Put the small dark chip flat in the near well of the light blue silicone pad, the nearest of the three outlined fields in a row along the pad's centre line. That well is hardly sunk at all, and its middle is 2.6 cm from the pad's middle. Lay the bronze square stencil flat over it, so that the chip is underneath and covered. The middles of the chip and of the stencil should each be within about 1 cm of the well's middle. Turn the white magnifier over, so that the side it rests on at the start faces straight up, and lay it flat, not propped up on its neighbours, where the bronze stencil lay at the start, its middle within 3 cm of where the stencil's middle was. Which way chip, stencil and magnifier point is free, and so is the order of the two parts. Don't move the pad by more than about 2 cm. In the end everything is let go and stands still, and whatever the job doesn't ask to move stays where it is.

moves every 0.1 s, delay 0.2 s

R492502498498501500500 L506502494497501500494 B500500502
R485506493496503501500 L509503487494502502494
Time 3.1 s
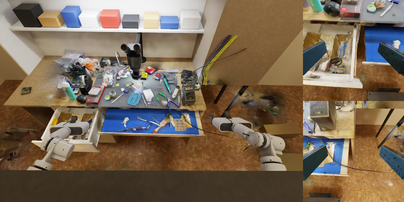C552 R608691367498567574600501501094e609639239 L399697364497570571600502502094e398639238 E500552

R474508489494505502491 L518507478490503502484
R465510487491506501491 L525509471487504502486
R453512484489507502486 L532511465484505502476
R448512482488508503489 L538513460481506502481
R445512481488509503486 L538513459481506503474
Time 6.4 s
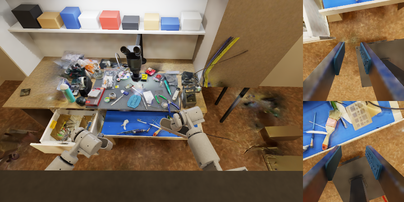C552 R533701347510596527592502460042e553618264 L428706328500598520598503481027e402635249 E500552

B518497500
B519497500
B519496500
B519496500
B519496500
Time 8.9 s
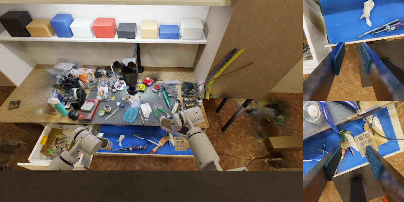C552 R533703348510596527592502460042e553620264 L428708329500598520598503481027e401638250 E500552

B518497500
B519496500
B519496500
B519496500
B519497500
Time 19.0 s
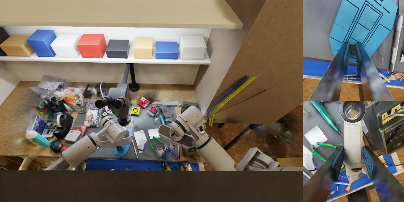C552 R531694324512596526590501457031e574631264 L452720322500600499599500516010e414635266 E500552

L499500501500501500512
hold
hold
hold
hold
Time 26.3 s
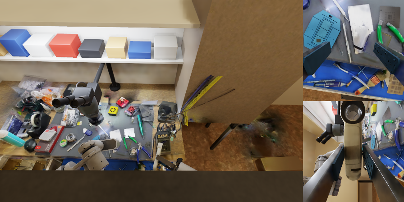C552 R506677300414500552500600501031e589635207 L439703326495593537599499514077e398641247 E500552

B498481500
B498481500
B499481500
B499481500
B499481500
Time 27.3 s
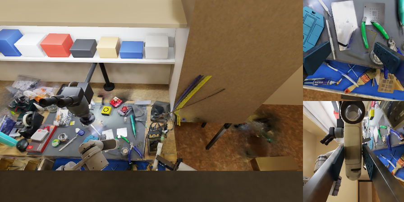C553 R508677301414500550500600501031e592635209 L440703326495593536599499516077e400641246 E500552

B499481500
B499481500
B498481500
B498481500
B498481501
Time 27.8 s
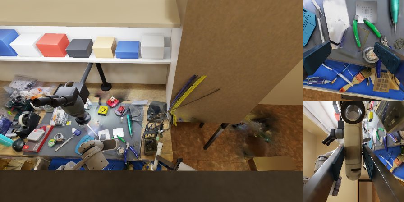C552 R507674296414500551500600501031e590633203 L439701321495593537599499515077e399639242 E500552

B498481500
B499481500
B499481500
B499481500
B498481500
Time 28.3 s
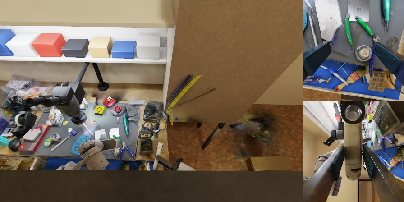C552 R505676301413500550500600501031e589635210 L437703326495593536599499516077e398641246 E500552

B498486500
B499491500
hold
hold
hold
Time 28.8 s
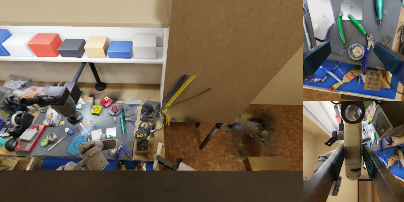C552 R506675301414500551500600501031e590634209 L439702326495593537599499515077e399640248 E500552

hold
L498501507
L497502515498500500500
L495504527497500500500
L494505536497500499500
L492506543496500499500
L491505549495500500500
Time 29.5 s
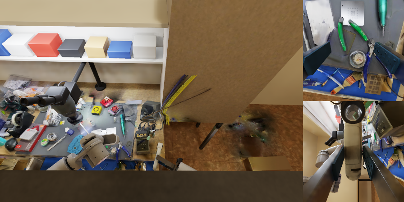C552 R506675301414500551500600501031e590634209 L436705335495594532599500515077e399637257 E500552

L493505543496500500500
L495505534497500499500
L497506523
L498509514
L499510508
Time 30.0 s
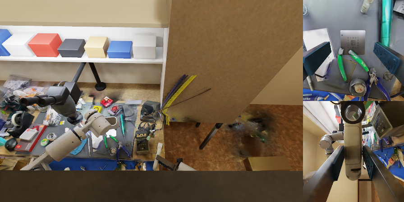C552 R506675301414500551500600501031e590634209 L433709355496597526599500515077e401631275 E500552

L499511504
L500506502
hold
hold
hold
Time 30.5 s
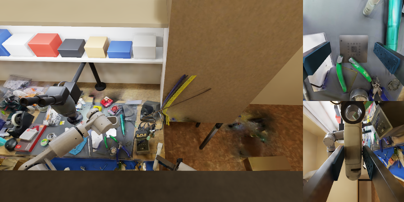C552 R506675301414500551500600501031e590634209 L432713357496597526599501515077e402630277 E500552

hold
L500503501
L501507502
L501508502499501500500
L501508501
L501508501
L500508500
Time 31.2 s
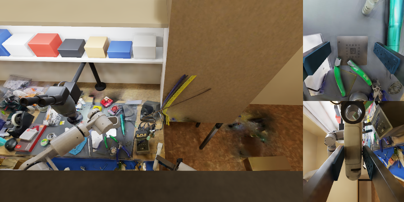C552 R506675301414500551500600501031e590634209 L433716358496597525599500514077e403629278 E500552

L500505500
L500502500
L500502500
L500502500e495498503
L500502500e495498503
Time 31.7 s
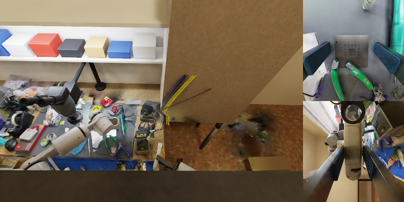C552 R506675301414500551500600501031e590634209 L433719357496597525599500514077e403629279 E500552

hold
hold
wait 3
L500501500
hold
L500501500
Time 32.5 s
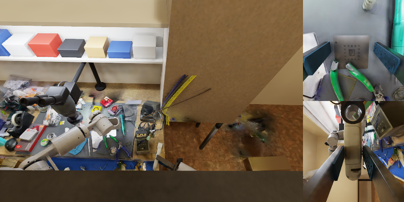C552 R506675301414500551500600501031e590634209 L433719358496597525599500514077e402628279 E500552

L500502500
hold
hold
hold
hold
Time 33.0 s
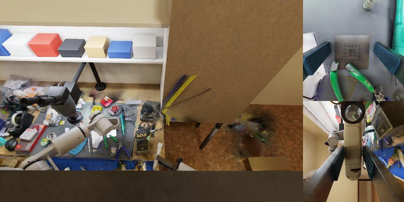C552 R506675301414500551500600501031e590634209 L433719358496597525599500514077e402628280 E500552

L500500500500500500476
L500500500500500500476
L500500500500500500486
L500500500500500500490
L500500500500500500490
L500500500500500500490
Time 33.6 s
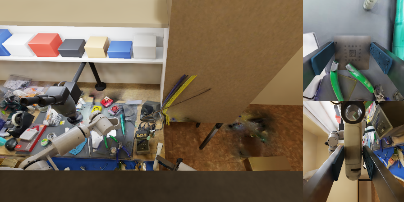C552 R506675301414500551500600501031e590634209 L433719358496597525599500514064e402628280 E500552

L499500504
L499499509
L500500500 B500500500
L500500500
L496501502
L494501500
L497500497
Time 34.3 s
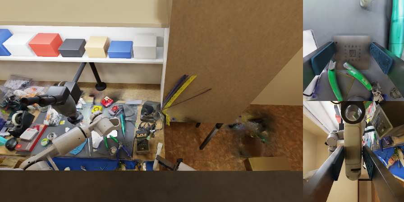C552 R506675301414500551500600501031e590634209 L435719357497597525599499514064e403629279 E500552

hold
hold
hold
L500499500503500501490
L500497500507500501490
L500496500509500501490
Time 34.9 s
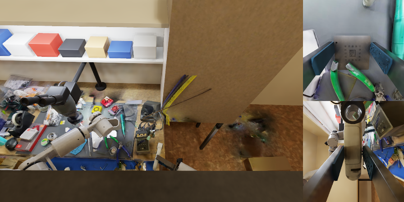C552 R506675301414500551500600501031e590634209 L434719357496596526599500514064e402629278 E500552

L499496500509500502490
L499496500509500502490
L500497500510500501490
L500497501510500501490
L499497502509500502490
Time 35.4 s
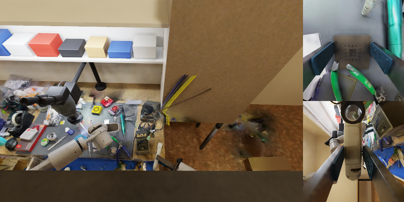C552 R506675301414500551500600501031e590634209 L433717357494590542599500515064e399634268 E500552

L499496503510500502490
L499496503510500502490
L499497505507501501490
L499498508504501501490
L499499505
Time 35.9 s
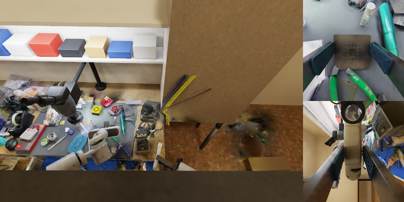C552 R506675301414500551500600501031e590634209 L433715359491581558599500515064e398637260 E500552

L499499505
L499499509
L499499508
L500500504
hold
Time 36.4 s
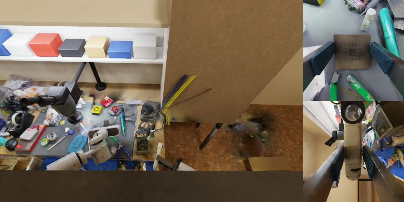C552 R506675301414500551500600501031e590634209 L432715362491580560599501515064e398637261 E500552

hold
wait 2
L500494498496500499490
L500489496493500499490
L499482494488500498490
L497479490483500497490
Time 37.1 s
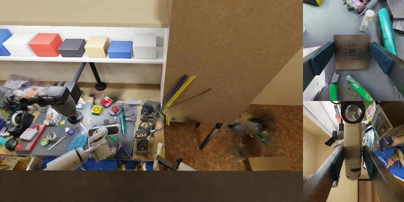C552 R506675301414500551500600501031e590634209 L433713362492582557599501514064e398636263 E500552

L486482478485499497490
L473487466488499498490
L465496459491500498490
L461502456494500499490
L457506458494500500490
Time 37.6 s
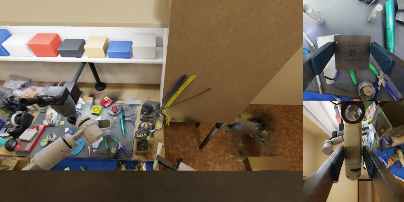C552 R506675301414500551500600501031e590634209 L423704349496594534599499514064e389633265 E500552

L455507460493500499490
L449509471495500500490
L446510482e468492474
L451509493e475492482
L458509501
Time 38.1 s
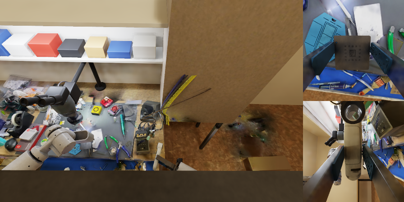C552 R506675301414500551500600501031e590634209 L396708332496597525599500514064e371632252 E500552

L471509502
L481508501
L489509499
L495510498
L499506498
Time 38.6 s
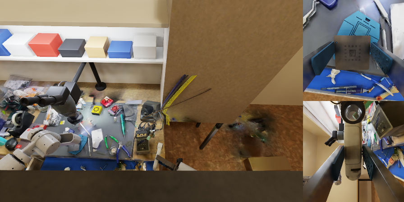C552 R506675301414500551500600501031e590634209 L383712332496597526599500514064e362629248 E500552

hold
hold
hold
L500503500
L501506500
L501506500
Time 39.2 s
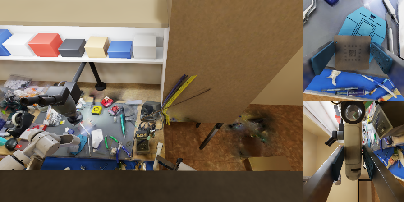C552 R506675301414500551500600501031e590634209 L382714331496597525599500515064e362629247 E500552

L501505500
L501503500
hold
hold
hold
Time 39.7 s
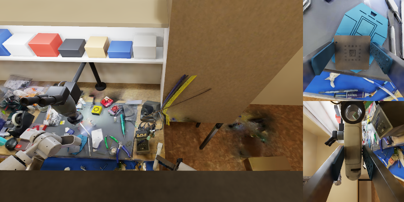C552 R506675301414500551500600501031e590634209 L382717331496597525599500515064e363630247 E500552

hold
L499501499
L499502499
L499501499500500500516
L500500500500500500516
L500500500500500500510
hold
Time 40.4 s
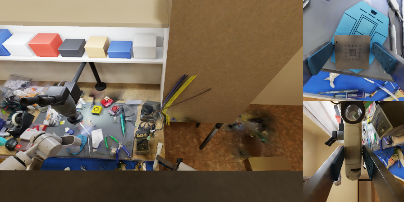C552 R506675301414500551500600501031e590634209 L382717331496597525599500514074e363630247 E500552

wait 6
L501492500496500499500
L502483499493500499500
L515481497494501494500
L527482494494503489500
L542486489494505484500
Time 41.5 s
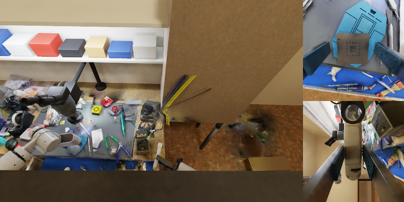C552 R506675301414500551500600501031e590634209 L385712330501598518599497514079e362629251 E500552

L552489487496505481500
L556489485496505480493
L557489484495506480493
L558489484495506480494
L558489485496506480500
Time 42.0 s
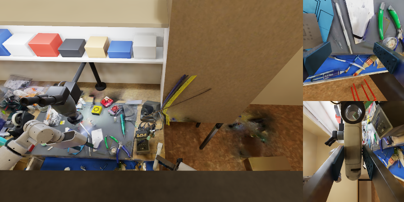C552 R506675301414500551500600501031e590634209 L412705322535593506593464505073e362628253 E500552

L558487485496506479495
L557486486495505479500
L558484487496503478500e522510500
L558483489498502478500e525511496
L558481489499500477495
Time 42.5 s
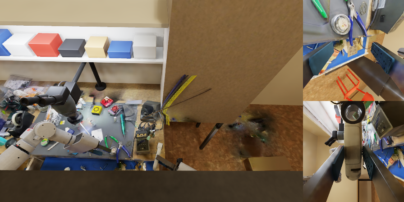C552 R506675301414500551500600501031e590634209 L440699315566575496575434500067e368631253 E500552

L556479491500497476495
L556477492501497476495
L556477492501497476500
L556476492500497476500
L553476493500497477500
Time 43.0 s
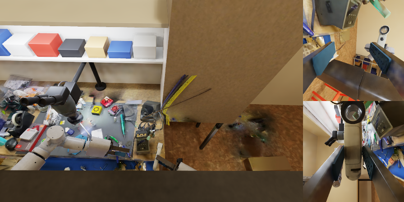C552 R506675301414500551500600501031e590634209 L474686310594535498535406500061e384636250 E500552

L545480495500497480500
L537483496500498484500
L526488497500498489495
L516493498500499493495
L508496499500500497500
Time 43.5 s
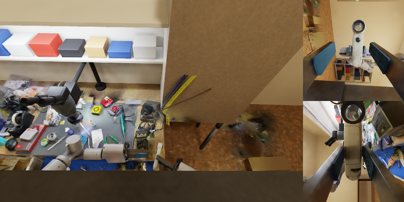C552 R506675301414500551500600501031e590634209 L495677307600504503504400500059e399639249 E500552

L502498500
hold
hold
hold
L507500500
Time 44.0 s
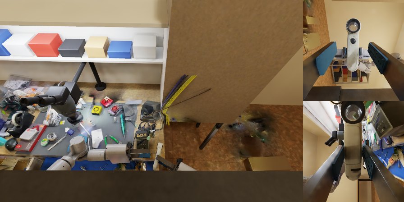C552 R506675301414500551500600501031e590634209 L498676307600499503499400500056e403638250 E500552

L515500501
L521500501
L523499501501500499500
L519499501
L514499501
L507500500501500500460e497500503
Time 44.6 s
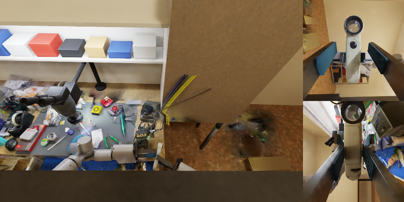C552 R506675301414500551500600501031e590634209 L507676307600499503499400500056e407638252 E500552

L501500500501500500460e494500502
L500500500500500500460
L500500500500500500467
L500500500500500500467
L500500500500500500467
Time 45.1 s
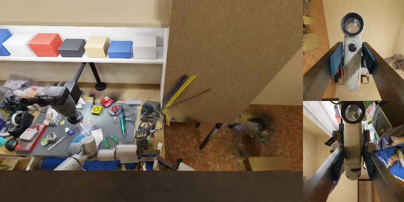C552 R506675301414500551500600501031e590634209 L510675306600498503498400499033e408638253 E500552

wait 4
R500500500500500500530
R500500500500500500530
R500500500500500500525
R500500500500500500511
hold
hold
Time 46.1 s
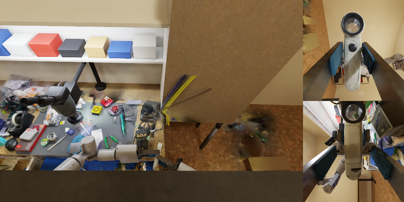C552 R506675301414500551500600501060e590634208 L510675307600498503498400499033e407638253 E500552

hold
R506500497 L491500500
R512499493 L482500501
R520500488 L479503502500500507490
R526501485 L478506502500500514490
R526501484 L477507505500500520490
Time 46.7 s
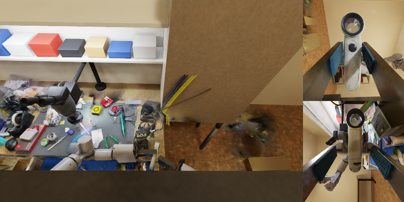C552 R511675298414499551500600501060e593633206 L504675308600503503503400499033e402638252 E500552

R524500485 L476510505500501525490
R517501489 L475512505501501526490
R511501493 L475510508501501526490
R506500497 L475510508501502527490e486495520
L476511510500502527490
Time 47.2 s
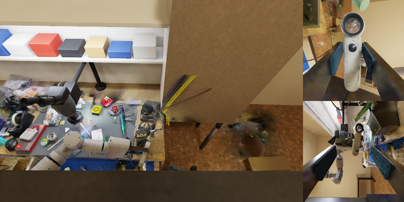C552 R521675292414500551500600501060e599631201 L492680310591541501541409501033e390638249 E500552

L475510511500500525490
L473510513501498525490
L471510518502491523490
L468511522503485521490
L468511524503484520490
